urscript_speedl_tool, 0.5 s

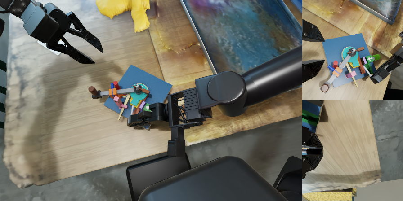R -70 588 113, -76 65 -4, -66 -75 4, 12. L -173 435 294, 47 88 -2, -65 33 -68, 37. Camera 709, 0 95 32, 100 0 0

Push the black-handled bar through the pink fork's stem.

speedl(in_tool([0.002, 0.097, 0.075, -0.66, -0.15, 0.05]), a=5) # right
rq_move(255) # right
speedl(in_tool([0.000, 0.000, 0.000, 0.00, 0.00, 0.00]), a=5) # left
rq_move(163) # left
